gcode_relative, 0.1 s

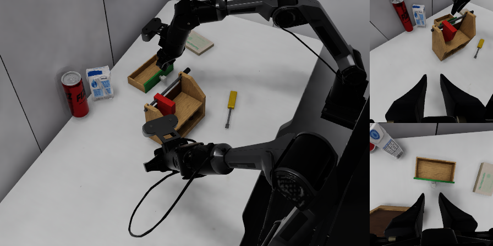R 501 -129 105, 31 -2 -95, -5 -100 1, 27. L 321 186 141, 52 -42 -75, -63 -78 0, 29. Camera -14 731 1023, 30 -57 -77, -89 -46 0

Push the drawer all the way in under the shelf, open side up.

T1 G91 G1 X0.1 Y-1.2 Z-4.8 A0.1 B0.0 C-1.0 S28.0
T2 G91 G1 X-1.3 Y2.9 Z0.1 A0.0 B-0.3 C-1.1 S29.6
